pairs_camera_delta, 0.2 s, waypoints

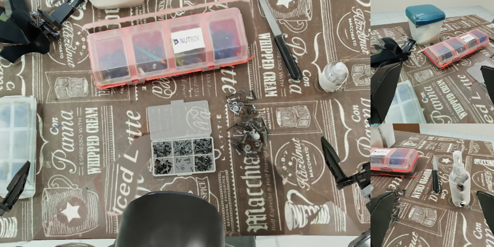R 276 17 777, -36 -84 41, 93 -35 11, 82. L -279 49 695, 43 -81 40, 90 42 -11, 82. Camera 923, 0 -16 -99

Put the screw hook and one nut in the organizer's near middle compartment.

R: position x=-9 y=-4 z=+1 rotation rx=-2.4 ry=+2.0 rz=-2.1 grip=-40
